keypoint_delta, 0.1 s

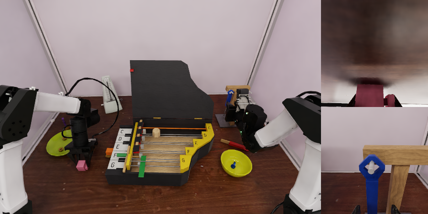R 328 484 632, -2 3 100, 100 -1 2, 36. L -318 608 397, 1 89 -45, 100 -1 0, 38. Camera 630, 0 62 78, 100 1 0

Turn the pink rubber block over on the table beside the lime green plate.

R510495466486505500515506501 L499503500526499499473498497
